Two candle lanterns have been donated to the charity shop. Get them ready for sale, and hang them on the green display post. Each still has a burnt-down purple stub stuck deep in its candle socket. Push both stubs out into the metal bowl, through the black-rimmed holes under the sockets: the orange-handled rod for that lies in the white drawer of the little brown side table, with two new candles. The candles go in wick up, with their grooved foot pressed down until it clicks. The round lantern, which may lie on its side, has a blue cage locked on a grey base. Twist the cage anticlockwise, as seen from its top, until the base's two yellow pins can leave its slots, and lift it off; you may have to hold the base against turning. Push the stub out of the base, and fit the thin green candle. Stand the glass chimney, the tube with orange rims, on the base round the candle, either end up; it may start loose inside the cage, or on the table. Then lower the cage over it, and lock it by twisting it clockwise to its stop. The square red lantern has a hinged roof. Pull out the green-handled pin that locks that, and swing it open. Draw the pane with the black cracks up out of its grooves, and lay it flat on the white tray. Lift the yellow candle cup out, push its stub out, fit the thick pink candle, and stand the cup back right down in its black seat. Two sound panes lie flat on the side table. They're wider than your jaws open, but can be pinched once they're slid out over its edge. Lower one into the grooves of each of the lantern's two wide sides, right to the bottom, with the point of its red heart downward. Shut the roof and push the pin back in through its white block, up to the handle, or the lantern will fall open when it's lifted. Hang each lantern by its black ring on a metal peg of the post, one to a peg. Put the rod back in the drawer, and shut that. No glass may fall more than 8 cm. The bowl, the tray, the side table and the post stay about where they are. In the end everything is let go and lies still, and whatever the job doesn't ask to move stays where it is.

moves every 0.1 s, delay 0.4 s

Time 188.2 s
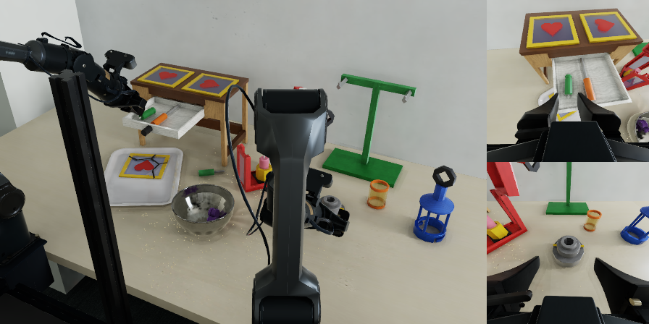C534 R542672454545555571585500447098 L433638511535575556584501446033

R504505507 L504506505
R509510513 L507512509
R508508512 L506511508
R508507513 L507512510
R508506513 L508512510
R508507514 L508513511500500499500
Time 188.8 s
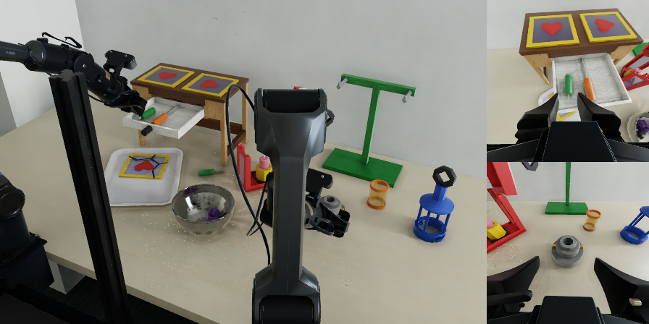C534 R542673454546555570584499446098 L433639511535575556584501446033

R506504510 L506508508
R504503509 L504503506
R504503508 L503500505
R505503509 L502500504
R505504508 L502500504
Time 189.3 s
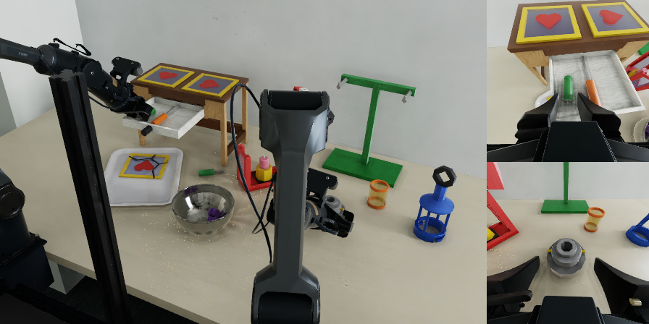C534 R546677459546555570584500445098 L435644514535575556584501446033

R505503508 L502500504
R505503508 L502500503
R503502506 L501499502
R502500504
R500499503
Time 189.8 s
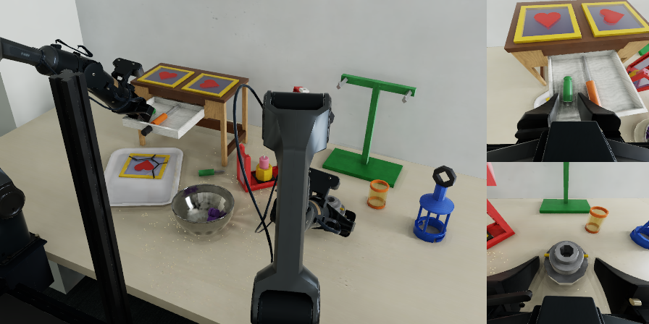C534 R547679461546555570584500445098 L436644514535575556584500446033

R501499502
R501499502
R500499502
R500499502
hold
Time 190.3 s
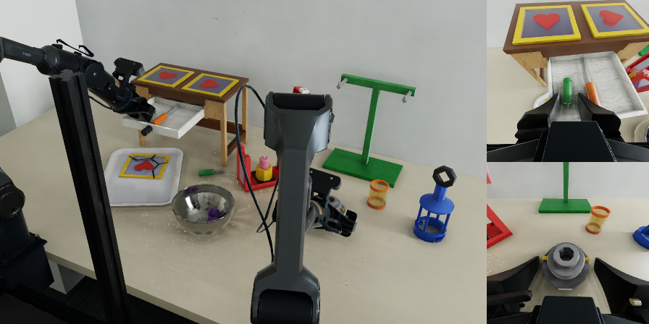C534 R548680463546555570584500445098 L436644515536575556584500446033

hold
hold
hold
R500500500500500500460 L500500500500500500466
R500500500500500500460 L500500500500500500466
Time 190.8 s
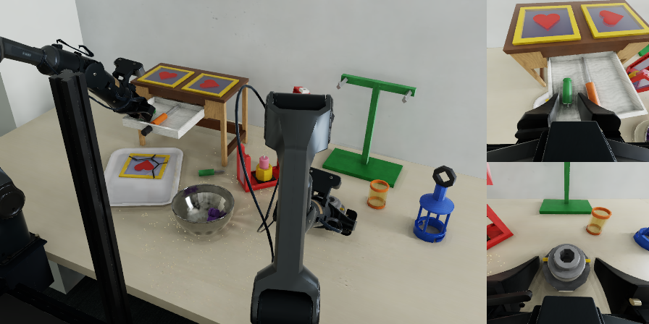C534 R548680463545555570584500446098 L436644515536575556584500446033

R500500500500500500460 L500500500500500500480
R500500500500500500460 L500500500500500500483
R500500500500500500460 L500500500500500500483
R500500500500500500460 L500500500500500500483
R497485500500498498490 L500486500
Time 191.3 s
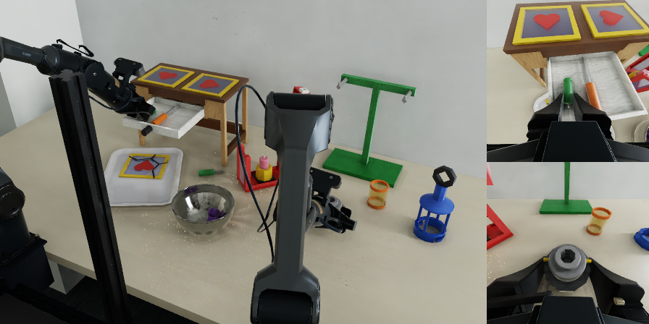C534 R548680463545555570584500446072 L436644515536575556584500446017

R493470501500496496490 L500472499
R483464503499491490490 L501470495498500500490
R476464504500487485490 L501475491497501500490
R471470503499485482490 L507486478492503499490
R470472503499484481490 L514494467488505499490
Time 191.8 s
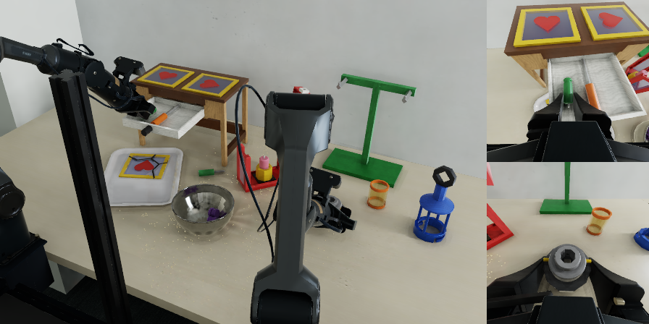C534 R548678463545555571585499447072 L437642515536574556584500446017

R474472504501486482490 L519497458486506498490
R478473504502488484490 L521498455485506498490
R481475503503490485490 L520497455485506498490
R481476502503490486490 L520496455484506497490
R480476502503490486490 L519496455484506497490
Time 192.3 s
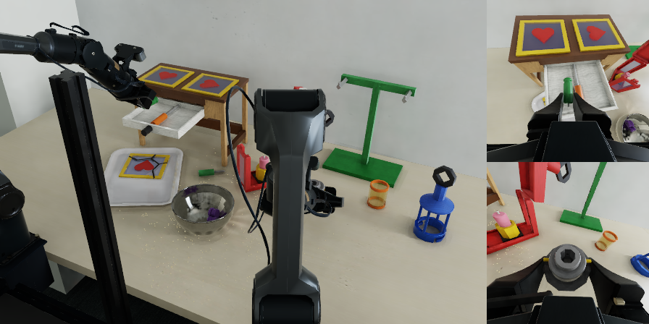C534 R537668465539550577592481465072 L440635510539578550583495444017

R480476502503490486490 L519496456484506497490
R480476502503490486490 L518494455484506497490
R480476501503490486490 L518492455484506497490
R480476501503491487490 L518492456484506497490
R480476501503491486490 L518491455484506497490
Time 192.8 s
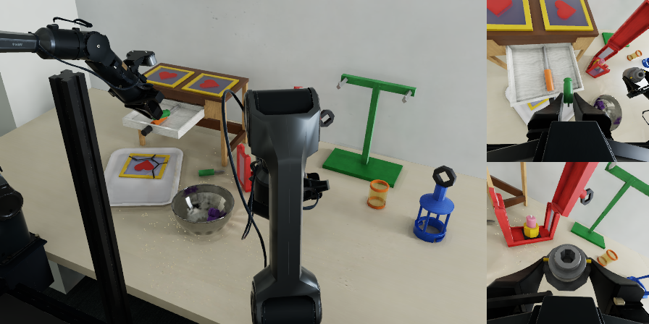C534 R528662466534543584592464481072 L449634494545584530577480439017

R479476501503490486490 L517490455484507497490
R480477501503491486490 L516491456484507498490
R479477501504490487490 L516491455483507498490
R478478501504490486490 L517492455482507499490
R479477501504490487490 L517492456483506499490
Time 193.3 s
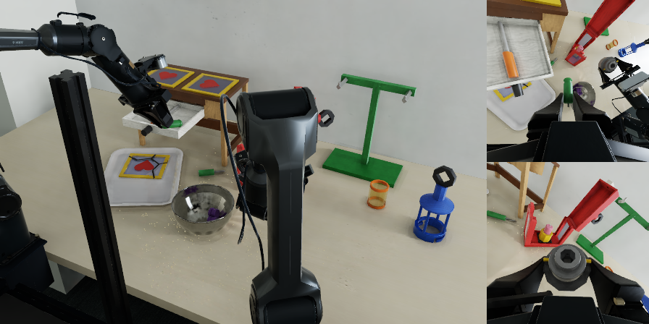C534 R519656467527538588586449495072 L457631478551585509570464438017

R475475500504489485490 L515495466486505500490
R471473500504487483490 L512498475489504500490
R467472500504486481490 L512503488493503501490
R466472501504486481490 L513507496496502501490
R466474504503486482490 L509506499498502501490
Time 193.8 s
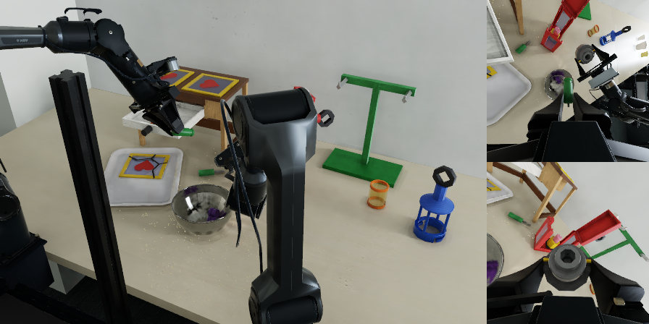C534 R510651467520533592575435508072 L465626462555582488563449441017

R469477506503488485490 L504504498
R474480506503490488490 L502501497
R479482506503493490490 L501500497
R483483505503494492490 L501500497
R486484505503495494490 L500500497
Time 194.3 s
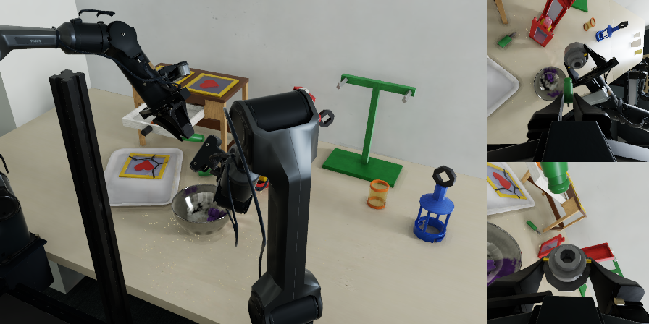C534 R497644468508528596553418520072 L470628460555582481562445444017

R489486504502496496490 L500500498
R489486504502497497490
R489486504503497497490
R489486504503497497490
R491487504503497497490
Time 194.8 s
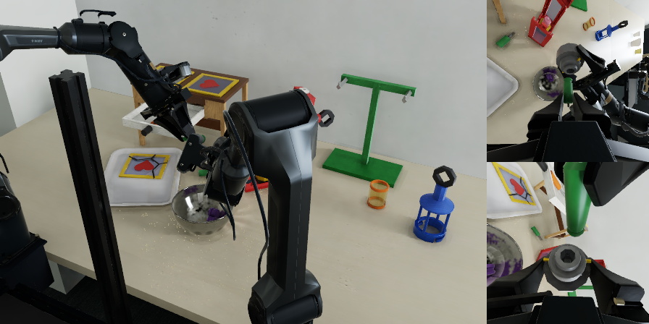C534 R490641470501527596539411525072 L470628459555581481562445443017

R493489502502498498490
R496490501
R497491501
R498491501
R498490501503500502490
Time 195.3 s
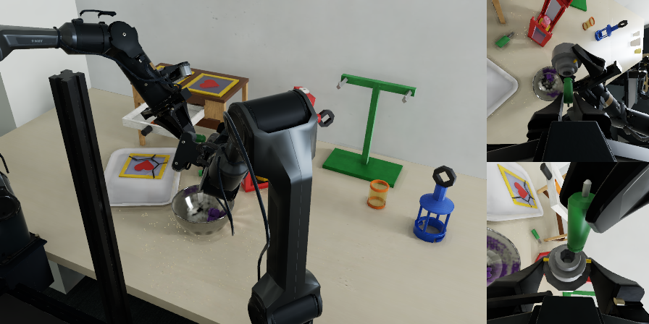C534 R487639471499527596533409526072 L471627459555581481561445443017

R498490501503500502490
R499491501
R499492501
R500495500
R500497500
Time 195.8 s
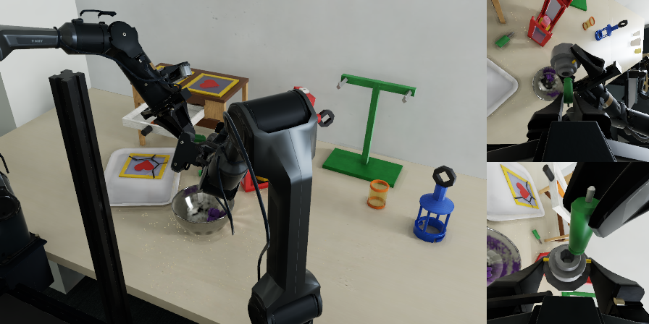C534 R486639471498527596531409526072 L470628459555581480561445443016

hold
hold
hold
hold
hold
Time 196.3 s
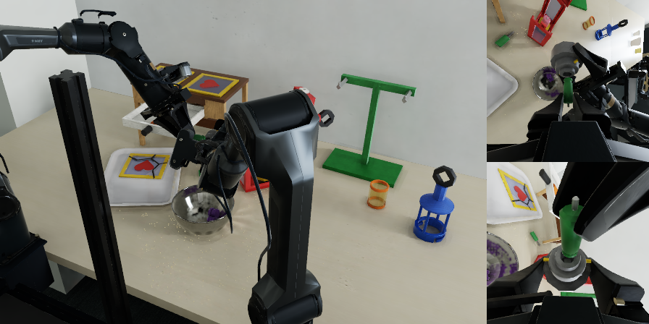C534 R486638471497526597533409525072 L470628459555581480561445443016

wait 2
L502502502500499500490
L504503503500499501490
L505503504
L504502503
L502501502
L500501502
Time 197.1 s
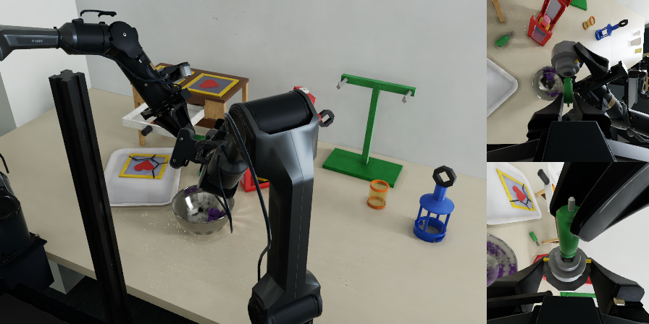C534 R486637471498525597533409524072 L471628459554582480561445443016

L500501502
L500501502
L500501502
L500501502
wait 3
L501500502499499501490
L501501503
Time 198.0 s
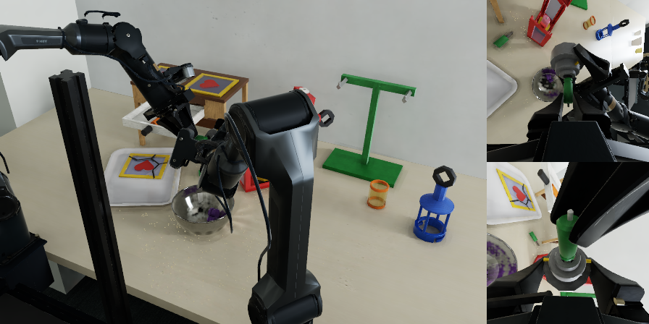C534 R486637471498525597533409524072 L472628459554582480562445443016

L501500502
hold
hold
hold
hold
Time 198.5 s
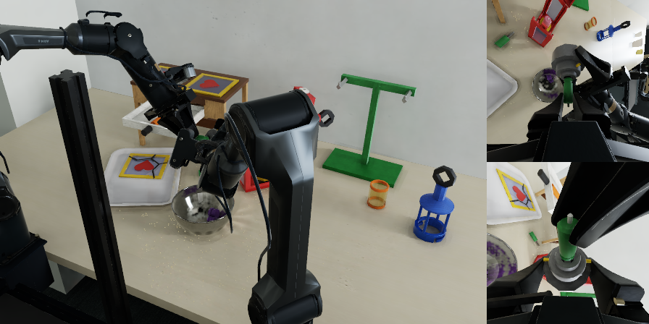C534 R486637471498525597533409524072 L472629460554582480563445445016

L500500500
L501501501
L502502501499501501490
L502502501
L502501501
L502501501
L502501501
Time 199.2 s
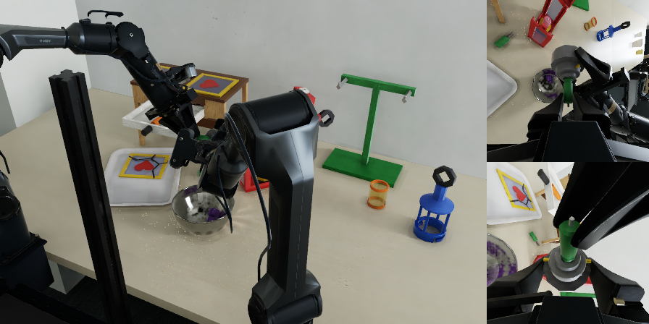C534 R486637471498525597533409524072 L473629460553582480563445445016

hold
hold
hold
hold
L503502501
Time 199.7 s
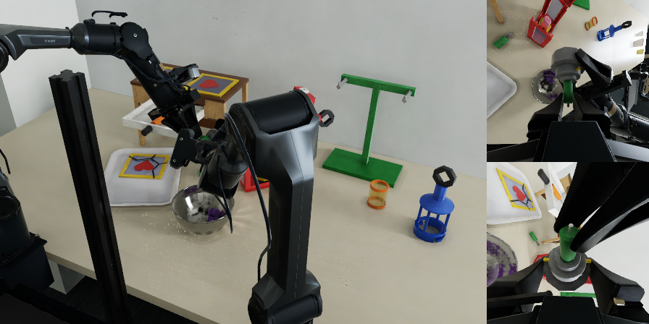C534 R486637471498525597533409524072 L474629461553582479563445445016

L506503503
L508504504
L506503503
L506503503
L507503503
L509504504
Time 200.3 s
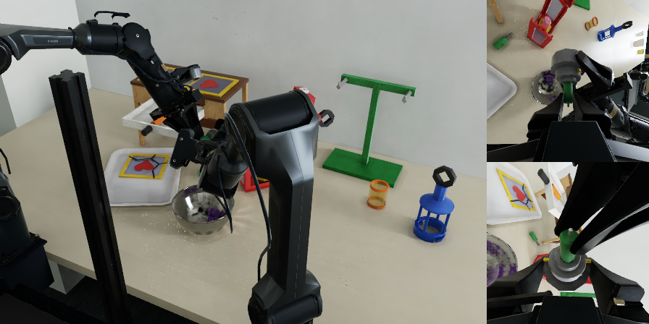C534 R486637471498525597533409524072 L475630462553582479563446445017

L509504505
L507503504
L505502503
L504501502
L504501502
